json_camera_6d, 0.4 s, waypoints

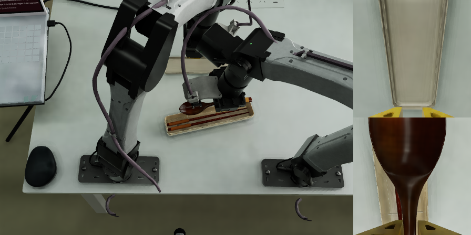R 101 -38 830, -18 36 92, -18 -93 33, 8. L 41 -178 898, -15 36 92, 2 93 -36, 12. Camera 851, 1 -36 -93
{"right": {"position": [0.101, -0.038, 0.830], "rotation": [-0.967, 0.103, -0.234, -0.178, -0.928, 0.326], "gripper": 0.008}, "left": {"position": [0.041, -0.178, 0.898], "rotation": [0.988, 0.033, 0.150, 0.024, 0.932, -0.363], "gripper": 0.012}}

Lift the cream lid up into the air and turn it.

{"right": {"position": [0.100, -0.023, 0.847], "rotation": [-0.966, 0.130, -0.221, -0.205, -0.911, 0.357], "gripper": 0.000}, "left": {"position": [0.041, -0.175, 0.904], "rotation": [0.987, 0.035, 0.154, 0.024, 0.930, -0.368], "gripper": 0.011}}
